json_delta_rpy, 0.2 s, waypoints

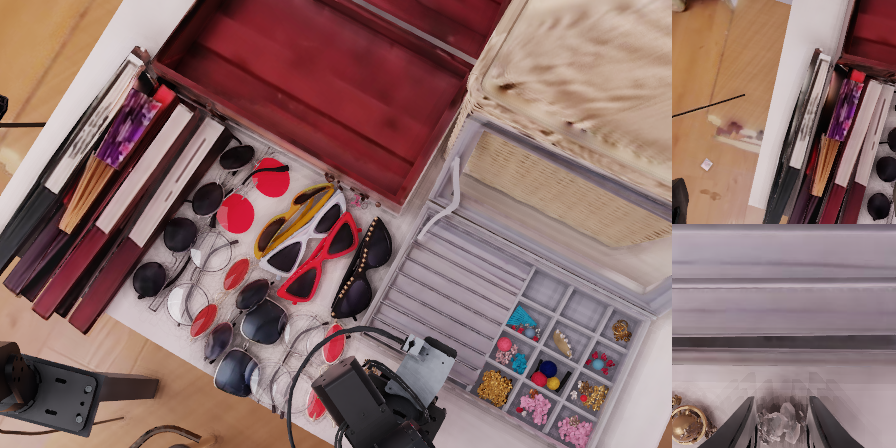R 173 -163 20, 42 -7 -91, -12 -99 2, 26. L 272 372 317, 51 5 -86, 10 -100 0, 98. Camera 139 -82 1093, 18 7 -98, 35 -94 0

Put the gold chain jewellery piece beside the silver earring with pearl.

{"right": {"position": {"x": 1.2, "y": 1.9, "z": 1.8}, "rotation": {"roll": 0.3, "pitch": -0.2, "yaw": 0.2}, "grip": 0.28}, "left": {"position": {"x": 0.0, "y": -0.1, "z": 0.3}, "rotation": {"roll": 0.0, "pitch": -0.1, "yaw": -0.1}}}
